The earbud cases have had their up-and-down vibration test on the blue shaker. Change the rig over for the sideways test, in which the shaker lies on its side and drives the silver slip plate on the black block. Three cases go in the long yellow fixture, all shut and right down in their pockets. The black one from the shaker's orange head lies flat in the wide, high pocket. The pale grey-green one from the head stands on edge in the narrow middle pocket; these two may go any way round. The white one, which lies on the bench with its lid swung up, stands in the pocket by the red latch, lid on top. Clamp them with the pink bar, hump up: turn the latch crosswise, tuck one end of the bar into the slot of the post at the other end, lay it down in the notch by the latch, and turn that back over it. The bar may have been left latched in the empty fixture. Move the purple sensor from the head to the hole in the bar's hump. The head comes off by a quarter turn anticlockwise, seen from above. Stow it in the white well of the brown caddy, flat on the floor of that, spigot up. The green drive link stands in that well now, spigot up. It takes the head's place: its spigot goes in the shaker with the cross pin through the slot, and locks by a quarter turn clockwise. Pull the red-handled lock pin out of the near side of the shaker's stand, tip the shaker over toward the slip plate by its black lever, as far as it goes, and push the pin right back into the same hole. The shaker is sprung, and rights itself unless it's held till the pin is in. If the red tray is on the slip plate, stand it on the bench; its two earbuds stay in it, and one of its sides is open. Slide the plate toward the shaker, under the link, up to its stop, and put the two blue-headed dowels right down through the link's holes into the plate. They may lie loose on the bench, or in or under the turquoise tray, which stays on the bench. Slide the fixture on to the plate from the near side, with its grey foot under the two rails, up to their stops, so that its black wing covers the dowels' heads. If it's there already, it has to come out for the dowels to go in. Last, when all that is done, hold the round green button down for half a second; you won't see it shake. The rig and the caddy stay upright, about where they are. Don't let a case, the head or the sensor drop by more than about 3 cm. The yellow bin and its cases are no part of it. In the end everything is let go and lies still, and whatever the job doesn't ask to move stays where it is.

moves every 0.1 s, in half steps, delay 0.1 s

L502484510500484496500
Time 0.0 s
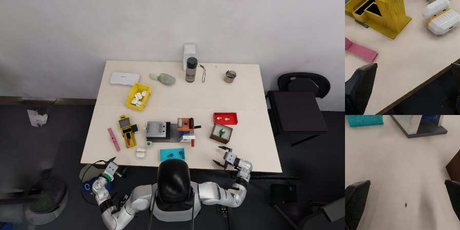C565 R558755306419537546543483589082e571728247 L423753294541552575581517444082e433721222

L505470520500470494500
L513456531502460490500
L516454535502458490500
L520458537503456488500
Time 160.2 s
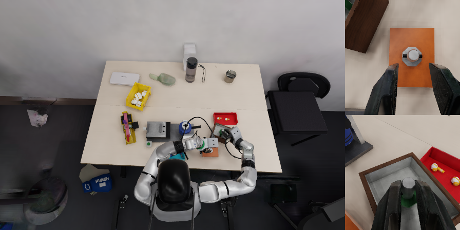C565 R569742338445542572579498562015e580705263 L549747311558581499500499400033e482702295

R498450500 L459464488482494461500
R500436504 L465456478480498457500
R500436504 L467452478482498453500
R500436504 L467452484482496453500
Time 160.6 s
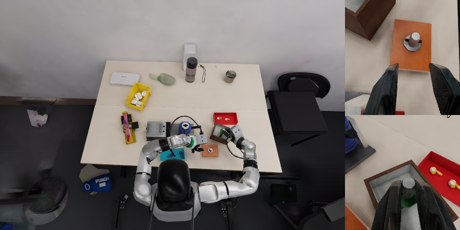C565 R569734337445543571579499562015e581701262 L539743311575566495506486401033e466708297

R498454504 L467452484482498453500
R498470504 L467452484482498453500
R496474508506498500490 L465454486482498451500
R496468510510496496490 L465454486482496451500
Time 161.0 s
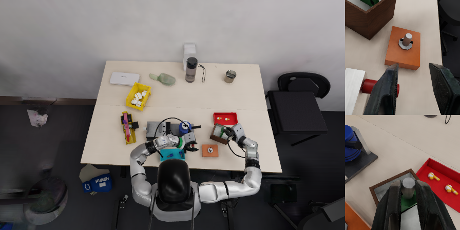C565 R569730337444543571579499562015e581698262 L531738310589544493506472404033e452715293

R489450518520492495490 L462456490484496451507
R483436523528488491490 L462458492484496453507
R475418529537486488490 L462460494484494455509
R471416529539484488490 L462462494484494457506
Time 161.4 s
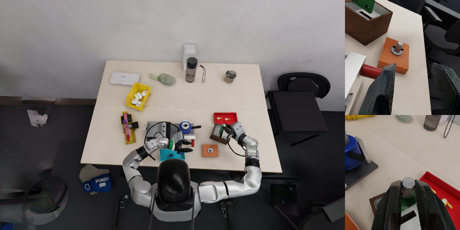C565 R566722341441535573575489566015e581697263 L523734309598519494502460408042e443721285

R479434523530488491490 L472470495490496467500
R479430523532488491490 L472472497490496467506
R479428523533488490490 L466474496488496463506
R481436519529488489490 L470480499489496469500
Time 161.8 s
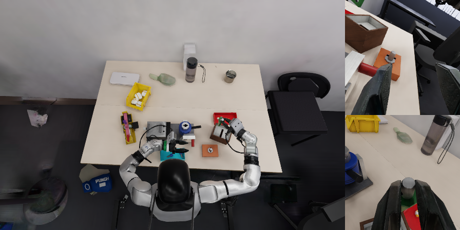C565 R561711345436524573568473569015e580698266 L517730309600499496497452412050e439725279

R479438519533488490490 L464478502488494467506
R473438519537486488490 L458478500484492463506
R461430520543484488490 L450478500480490457509
R459432518543484488490 L450474502482490455506
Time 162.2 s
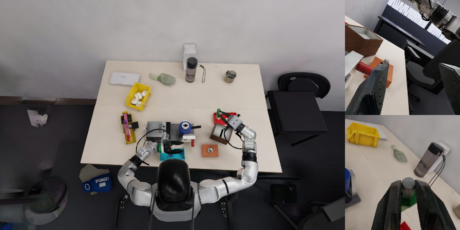C565 R555700349431513571560456567015e578700271 L511728308598479502490445417059e437729273

R455440514543484488490 L450474502482490455508
R451446510545484488490 L450474502480490455506
R442464499547486488490 L450474502480490457506
R436474493549488490490 L450474502478490457500
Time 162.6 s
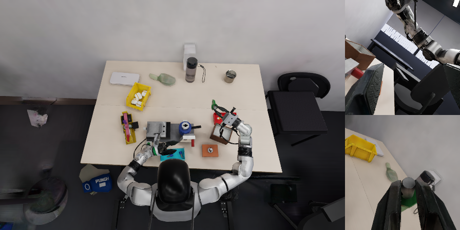C565 R546692352424500565551438559015e576704276 L502724309589457512481439423068e436732266

R427490479548490492490 L454474502480490457500e510524462
R423502470546490494490 L456476502480490459500e514524463
R439502471536492496490 L468484501485494471500
R441502467536492494490 L480490499493498486500
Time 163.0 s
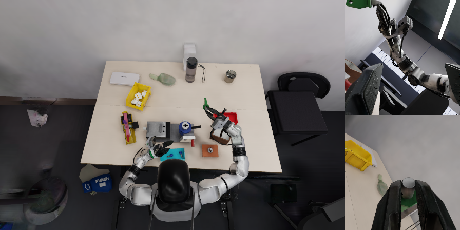C565 R535695348421488560546424545015e574709276 L495720310577440524472436428069e437735261

R440510461538492494490 L494496496496500492500
R442512461534490494490e490534496 L498500494
R442510457538490492490e488536497 L500502494
R444508453543490490490 L500500494
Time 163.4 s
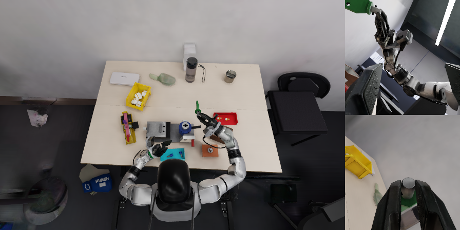C565 R526700343418481554542415533015e573714275 L494720310575439524471436429069e438735260

R458502462534492492490 L500500494
R456504458537490490490 L500500496
R454506454541488488490
R447514441545484482490 Le510508494
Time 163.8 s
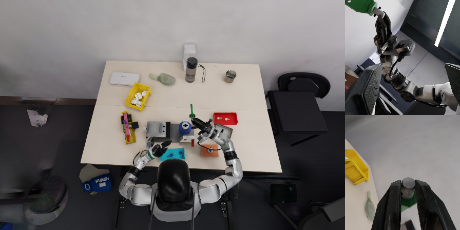C565 R518703336414476545535408517015e571719274 L494719310574438525470436429069e438736259

R451514442545482482490 Le510508494
R457516440545480480490
R461518440543478482490
R469522440541476480490
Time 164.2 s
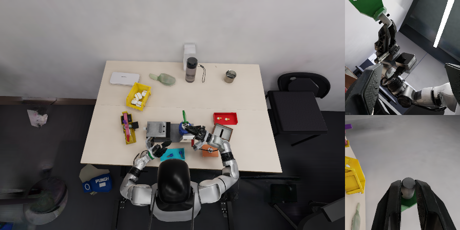C565 R510707327408477530523403496015e568724274 L494719310574437525469436430069e439737259

R471524439539474482490
R477528441539474482490
R479528443539472482490
R485530443537470480490
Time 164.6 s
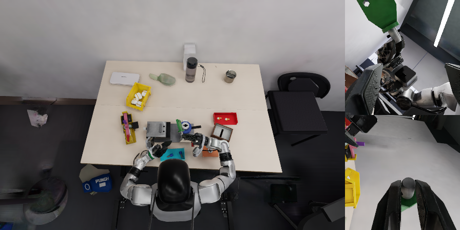C565 R506713317402482511515404477015e566726275 L494719310574438525469436429069e439737259

R487530443535468482490
R492520460523478487490
R494518464521480489490
R496516466520480491490e516482501
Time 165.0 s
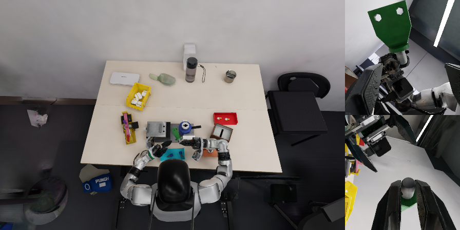C565 R504718310401490496510407465015e564727276 L494719310574437525469436429069e439737259

R496518464522478491490e522476501
R493514476514484493490
R491508478512486497490
R495506480512486497490
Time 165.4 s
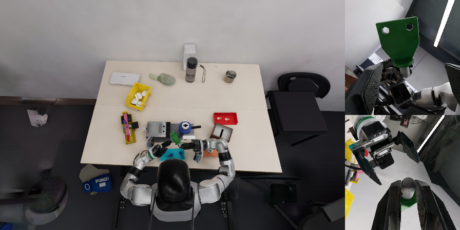C565 R504721305401496486510410458015e566725276 L494719310574437525469436429069e439737259

R497506480512486495490
R497506480512488495490e516478503
R497506480510488496490e516478501
R495504480510488498490
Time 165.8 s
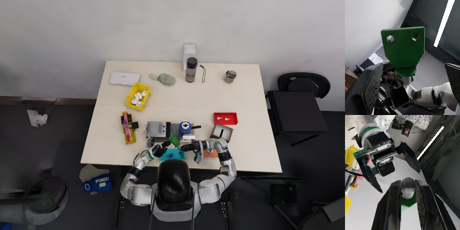C565 R504724303402502481507412453015e567723276 L494720310574438525469436430069e439737259

R493498482508488502490 Le508506496
R496500490508492498490 Le508506496
R498498494504494500490
R498496494
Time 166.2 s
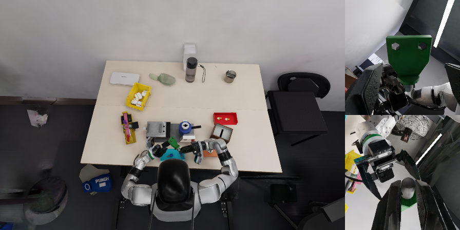C565 R504724301403502476510414451015e568722276 L494720310574438525470436430069e440737258

R498494496
R498494496
R498494496
R498494496
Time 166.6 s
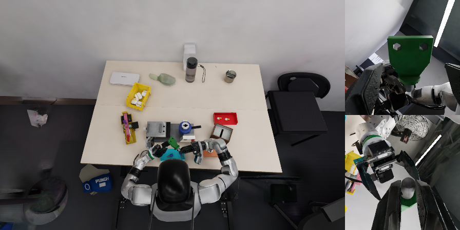C565 R504724301403502476510414450015e568722276 L494720310574438525470436430069e440737258

R498496498
R500496500
hold
hold
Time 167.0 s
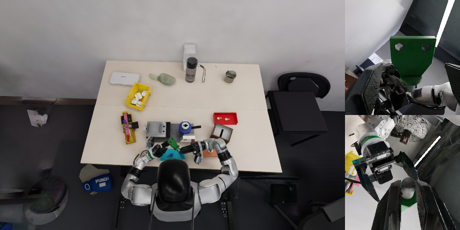C565 R503724301403502475511414450015e568722277 L494720310574438525470436430069e440737258

hold
hold
L512490505500500502500
L524482509498500504500
L528476507
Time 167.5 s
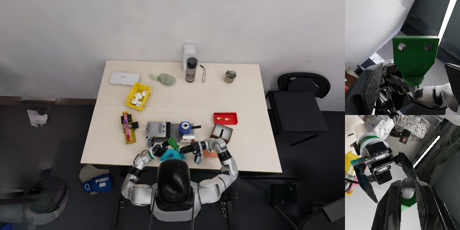C565 R504724301403502475511414450015e568722277 L496719311575439526471435430069e440738259

L526474505
L520480505
L516484503
L510490500
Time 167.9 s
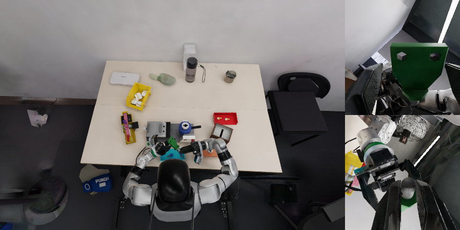C565 R504724301403502475511414450015e568722277 L499716312576440526472434430069e441738261

L504492498
L502494496500502498465
L502494496500502498465
L502496498500502498478
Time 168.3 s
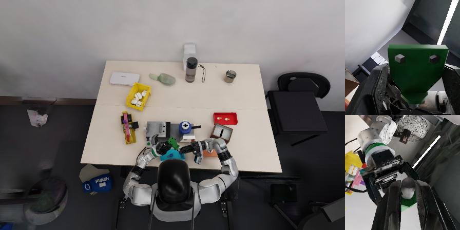C565 R504724301403502475511414450015e568722277 L500715312575439525471435430054e442738261

L502498498500502498481
L502498498500502498481
L502498498500502498481
hold
hold
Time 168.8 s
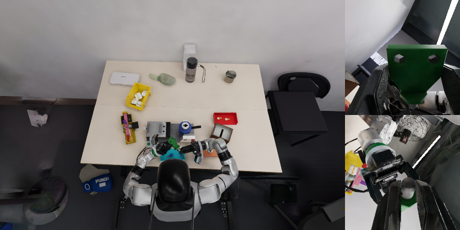C565 R504724301403502476511414450015e568722277 L500715312575439525471435430054e442738261

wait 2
R498500498500500500519
R498500498500500500519
R500500500500502498513
L496500504
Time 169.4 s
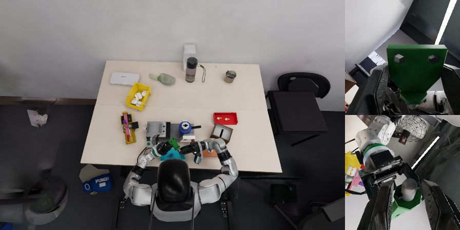C565 R503724300403502475511414450032e568722277 L500715311575439524469435431054e442738261

L496500504
R502502502 L496500504
L496500502
R532500509498504500500
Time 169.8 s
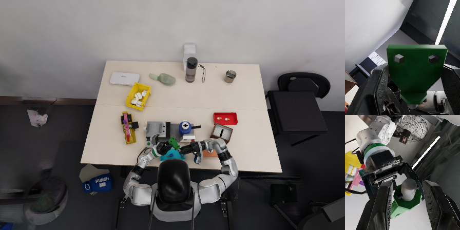C565 R503723300403502475511414450032e569721276 L500715311575439524470435430054e442738261

R559498517498508500500
R557502519500508498500
R557496523498518498500
R565492525494528498500e536456468
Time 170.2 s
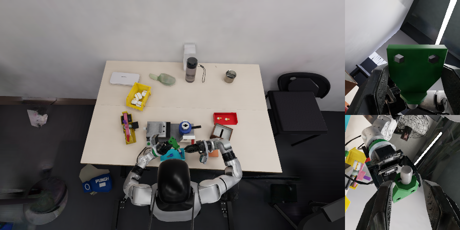C565 R513723303402502480508413452032e573717273 L500715312575439525470435430054e442738261

R561488525494528498500e534456468
R559480525496528502500
R563482525492530502500
R561484525494528500500
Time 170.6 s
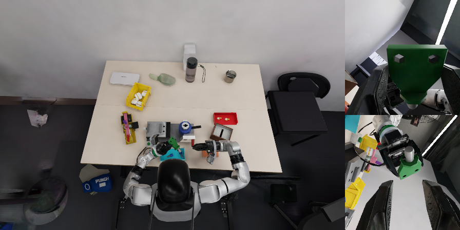C565 R525722307400505499496410456032e577711268 L500715312575439525470435430054e442738261

R561480527496530500500 L507494512500490510490
R569482527494532500500 L515488525501478518490
R563482525496530500500 L515486525501478518490
R565480527496530500500 L515488525501476518490
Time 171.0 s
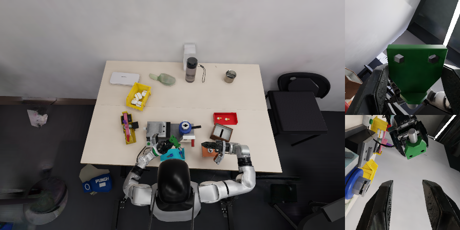C565 R536720311402507517487408462032e580706264 L502714315577445532482433428054e442738261

R571480527494532498500 L515488527501474520490
R565484525494530498500 L513488525501478518490
R537490516498518500500 L513488525503474522490
R516494507500508502500 L517488529503470526490e516508505
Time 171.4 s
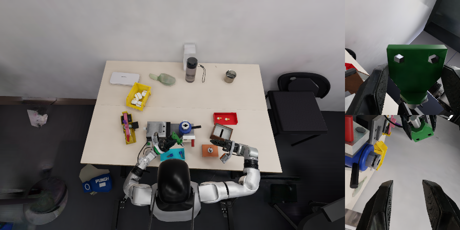C565 R545718315406509532481407468032e581702262 L504713319578455543501431427054e442738262

R506496502 L519486531505466528490e520508509
R504496500 L516486533503466530490
R504498502 L517490531503466530490
R504500502 L519490527503466530490
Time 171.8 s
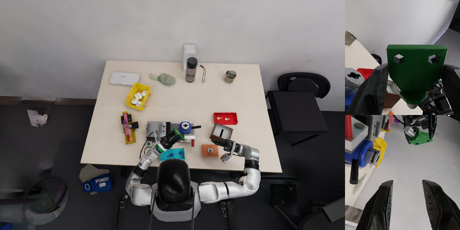C565 R546717315406508532481407468032e581702262 L507711325575468558528435429054e445739264

L519492527503464530490
L519492527503464530490
L519494527503466530490
L519496527503466532490
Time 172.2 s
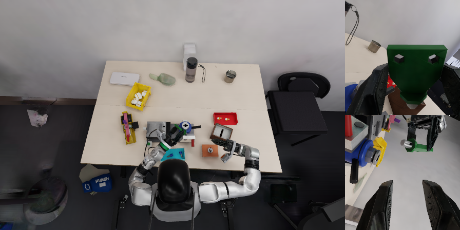C565 R546717315406508532481407468032e581702262 L510709331565480573553443437054e449738269

L517498527503464532490
L517498527501464532490
L517500525501464532490
L515502527500464534490
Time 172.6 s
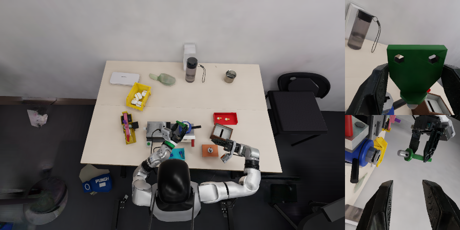C565 R546717315406508533481407468032e581702262 L512707335551489586575456450054e456736276

L513510529500464534490
L513510527502464534490
L511518525502462534490
L509518522502462536490
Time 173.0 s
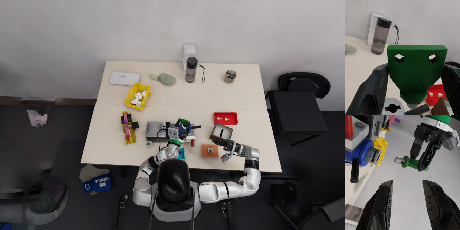C565 R546717315406508533481407468032e581702262 L514708340533496594590472467054e463733282

L507522518502464534490
L505522516503468530490
L503520512503474524490
L502514508503478520490
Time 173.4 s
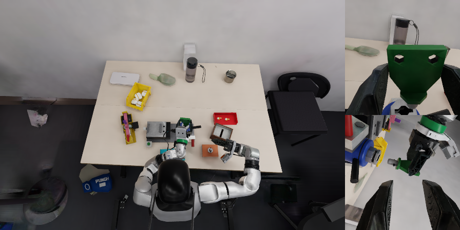C565 R546717315406508533481407468032e581702262 L515712343515500599598487485054e470731284

L504512506503482518490
L504512504505482518490
L504512504505482518490
L504506502505486514490
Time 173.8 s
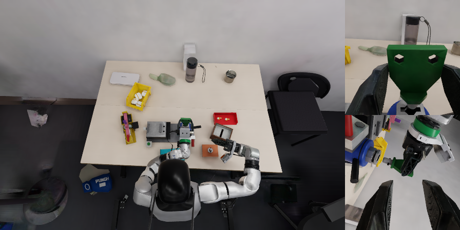C565 R546717315406508533481407468032e581702262 L515715344504501600600497496054e474731284

L504498502504494508490e518502493
L504494500e512502493
L502494500
L502490500
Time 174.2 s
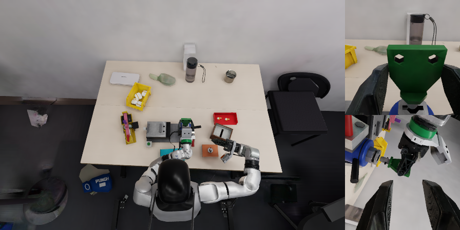C565 R546717315406508533481407468032e581702262 L515716344502501600600500498054e476731283

L504492498
L504494498
L502496498
hold
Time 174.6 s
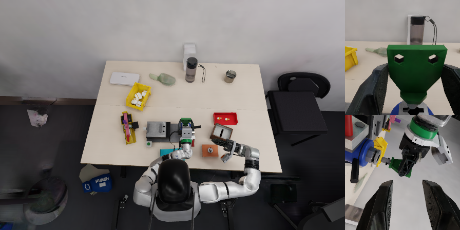C565 R546717315406508533481407468032e581702262 L515715344501500600600501499054e476731283

hold
hold
hold
L502506498
L504512496498500500490
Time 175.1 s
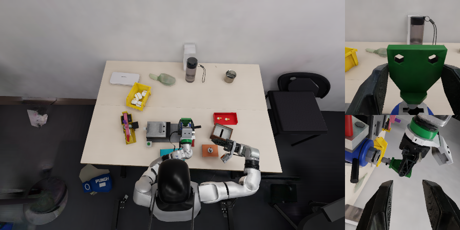C565 R546717315406508533481407468032e581702262 L516715344502499600600501498054e476731283

L504512496
L500508500
L498506502
L498510502
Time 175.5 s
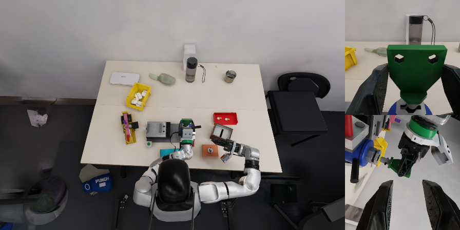C565 R546717315406508533481407468032e581702262 L516716344502500600600501498054e476731283

L498512502
L498514500
L498514500
L498516502
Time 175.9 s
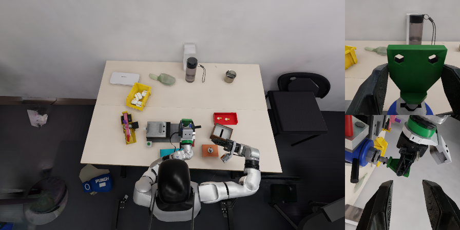C565 R546718315406508533481407468032e581702262 L516717344502500600600501498054e476731283

L496516502
L496514502
L498512502e504508490
L498510502e504506490
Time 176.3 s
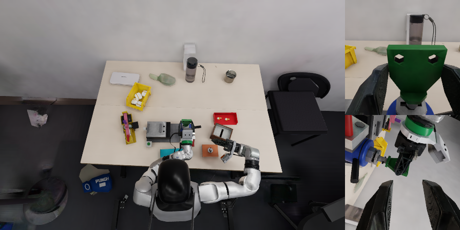C565 R546718315406508533481407468032e581702262 L516718344501499600600501499054e476732282

L498508502
L500506500
L500506500
L500506500
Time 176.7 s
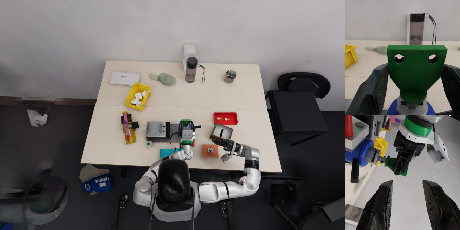C565 R546718315406508533481407468032e581702262 L516719344501500600600501499054e476733281

hold
hold
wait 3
L500506500
L500512500
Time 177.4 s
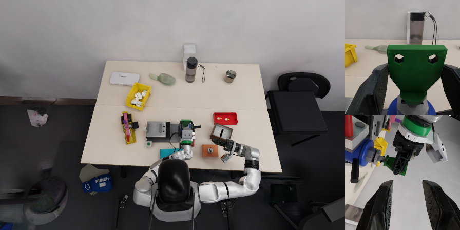C565 R546718315406508533481407468032e581702262 L516720344501500600600501499054e476733281

L500516500
L502516500
L500512500
L500512500
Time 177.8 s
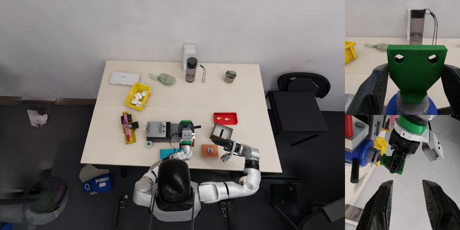C565 R546718315406508533481407468032e581702262 L516722344501501600600501499054e476734280

L500512500
L500510500
L500504500
hold
